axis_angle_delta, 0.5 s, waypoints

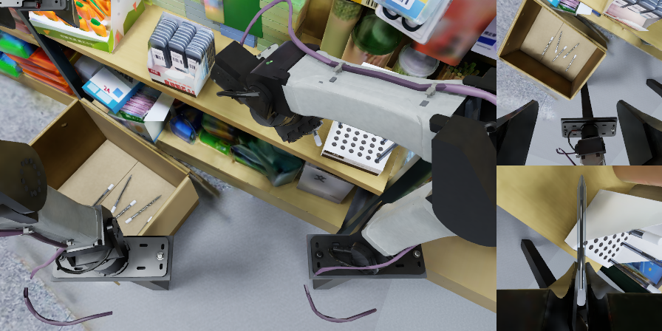R 219 -130 553, 47 -37 -80, 29 -79 53, 7. L 278 271 755, 46 -2 -89, -1 -100 2, 87. Camera -116 -5 1154, 39 -2 -92, -1 -100 1

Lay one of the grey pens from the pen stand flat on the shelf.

right position: 4.4 3.3 -0.6; rotation: 0.60 -0.52 -0.61 37.0; gripper: 0.0
left position: 0.0 0.0 0.0
